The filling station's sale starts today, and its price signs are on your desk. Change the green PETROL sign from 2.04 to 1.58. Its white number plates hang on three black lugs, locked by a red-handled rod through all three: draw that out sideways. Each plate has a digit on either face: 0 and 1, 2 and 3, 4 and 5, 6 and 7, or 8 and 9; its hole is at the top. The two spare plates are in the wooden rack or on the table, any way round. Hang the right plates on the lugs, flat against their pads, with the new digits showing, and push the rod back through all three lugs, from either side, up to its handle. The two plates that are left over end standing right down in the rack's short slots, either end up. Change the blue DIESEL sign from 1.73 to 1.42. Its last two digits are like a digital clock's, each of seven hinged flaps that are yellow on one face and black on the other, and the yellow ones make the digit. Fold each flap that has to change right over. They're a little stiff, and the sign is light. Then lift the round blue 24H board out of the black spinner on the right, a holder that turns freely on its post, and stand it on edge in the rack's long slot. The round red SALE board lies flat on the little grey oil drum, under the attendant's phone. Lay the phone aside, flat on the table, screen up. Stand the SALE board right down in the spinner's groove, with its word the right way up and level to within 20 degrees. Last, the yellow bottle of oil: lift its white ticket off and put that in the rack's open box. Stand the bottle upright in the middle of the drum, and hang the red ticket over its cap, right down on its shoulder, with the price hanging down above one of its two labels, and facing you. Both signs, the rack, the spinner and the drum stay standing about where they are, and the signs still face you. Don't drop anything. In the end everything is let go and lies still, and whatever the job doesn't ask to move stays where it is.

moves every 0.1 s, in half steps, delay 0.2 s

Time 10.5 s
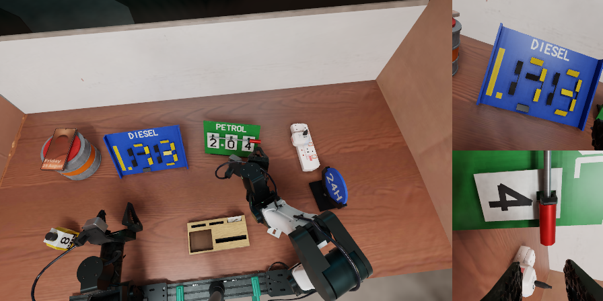C563 R525690344513535593504406535031 L415676291486510598593467517095

R500496504
hold
hold
hold
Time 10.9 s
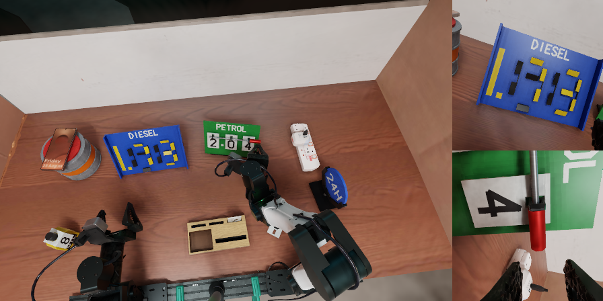C563 R524689345512534593504406533031 L415676291486510598593467517095

hold
R500506516
R499512528502498500500
R499514528
R500516522500498498500
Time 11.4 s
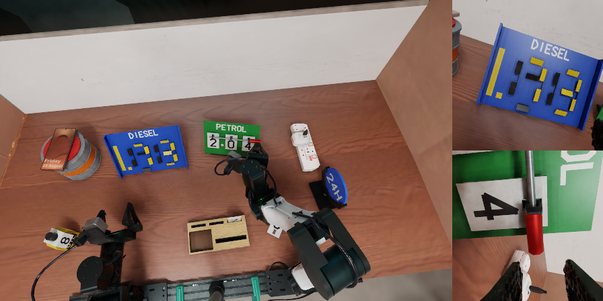C563 R524689347512533594505405532031 L415676291486510598593467517095

R498510520
R498508520
R498506514
R501504512
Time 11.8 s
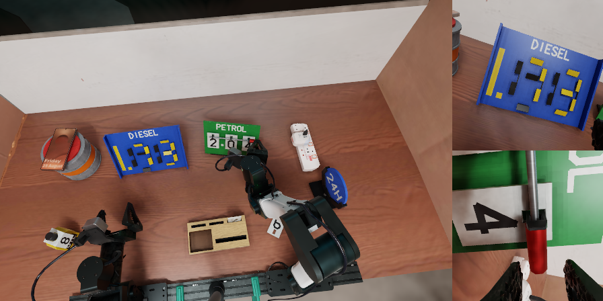C563 R524691351512532594504405531031 L415676291486510598593467517095

R500506514
R502506516
R500506514
R499504506
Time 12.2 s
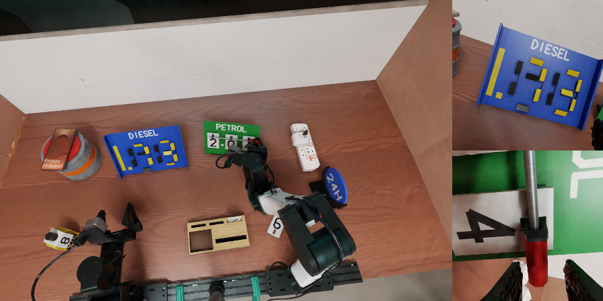C563 R525691354512532594504405531031 L415676291486510598593467517095

hold
hold
hold
R498504500
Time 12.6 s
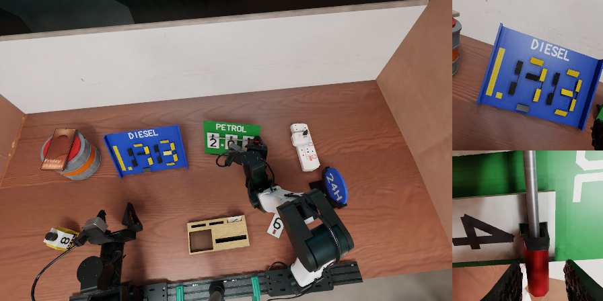C563 R525692355512532594504405532031 L415676291486510598593467517095

R498506498496498500500
R500506498
hold
hold
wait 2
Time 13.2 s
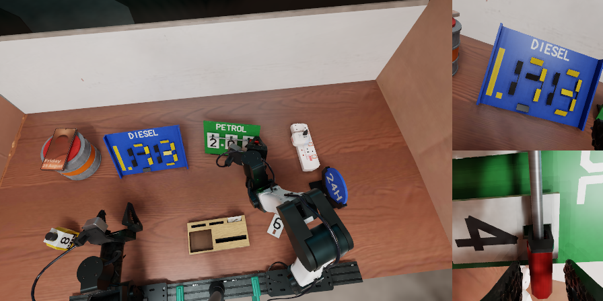C563 R524692355511533594504405532031 L415676291486510598593467517095

hold
R500498500500500500477
R500496500502500500477
R500496500502500500490
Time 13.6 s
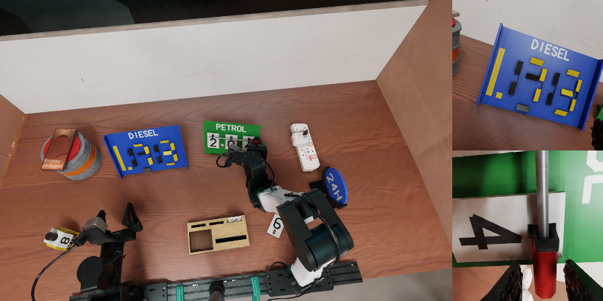C563 R525693355511533594504406533024 L415676291486510598593467517095

R500502498500500500494
R500502498500500500494
R500502498500500500494
hold
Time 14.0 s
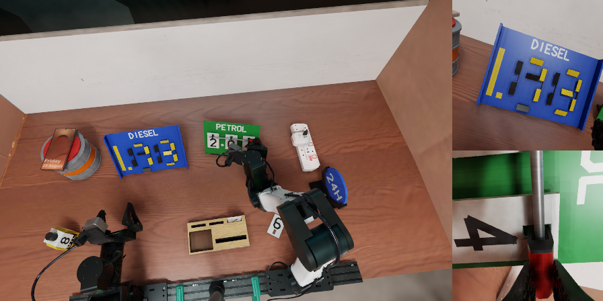C563 R525692356511533594504405532014 L415676291486510598593467517095

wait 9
R500504496
R500504496
hold
hold
hold
R503508494496500498490
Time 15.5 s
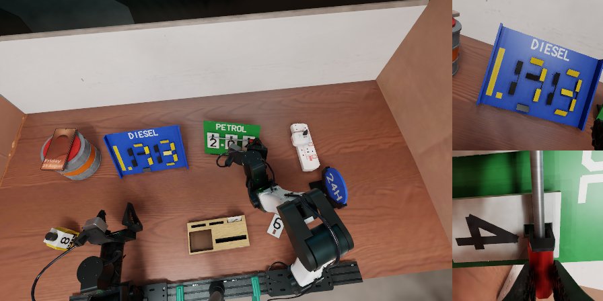C563 R525693355511533594504405532014 L415676291486510598593467517095

R503516488494500495490
R513514487494498495490
R524514486494498495490
R536512488494498495490
R543508489494498497490
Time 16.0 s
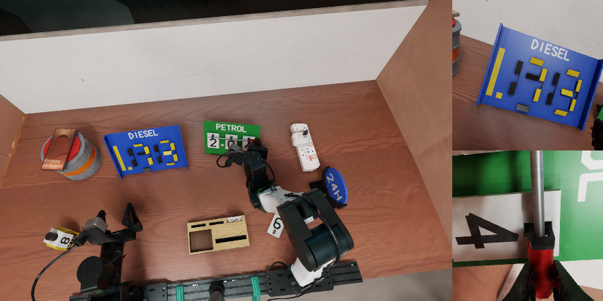C563 R525693355511532594504405532014 L415676291486510598593467517095

R554508488494498495490
R560508486494498495490
R564508485496498496490
R564508485496496496490
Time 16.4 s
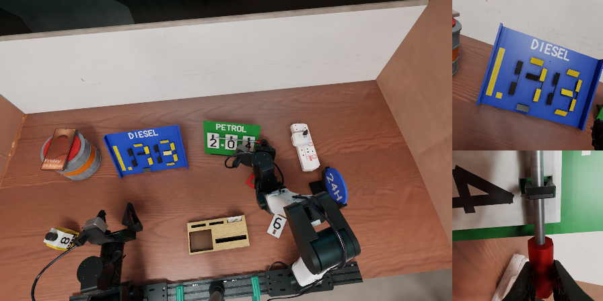C563 R532693354511533594505406532014 L415676291486510598593467517095

R562504489497496494490
R561500493497496494490
R561498495497496494490
R561494495499496494490
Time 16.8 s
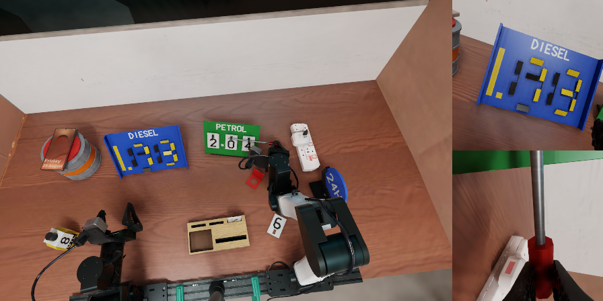C563 R543693353512533594506406532014 L415676291486510598593467517095

R563494493499496494490
R565494491499496494490
R543494495500496496490
R535494494
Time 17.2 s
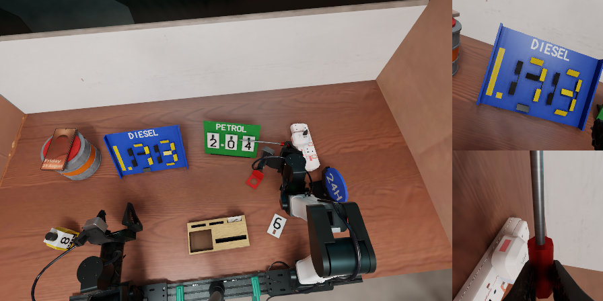C563 R554693352512534593505406533014 L415676291486510598593467517095

R533494493
R539494494
R523492496
R516488498
